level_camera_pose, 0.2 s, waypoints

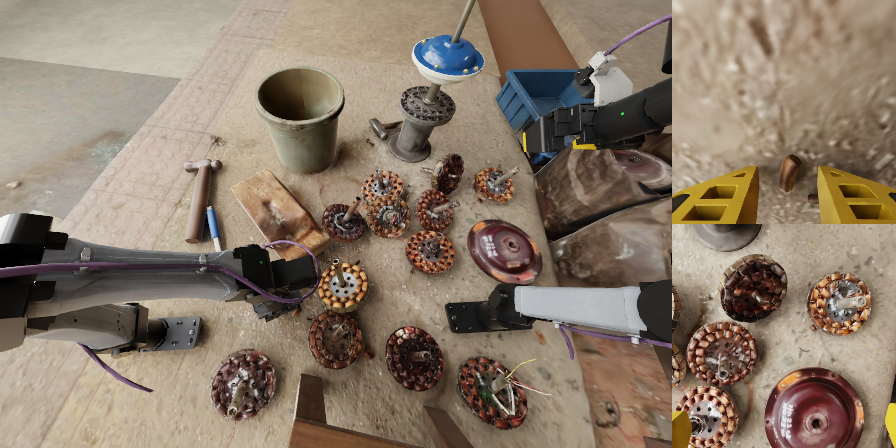R 423 302 332, -2 89 46, 100 -1 7, 93. L -113 603 71, 5 99 -14, 92 1 40, 26. Camera 617, 2 89 46, 100 -3 0
R606576333498589546600499507093 L472651268505599486592501540026

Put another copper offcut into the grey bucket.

R606575333 L472652268506599486592500539026
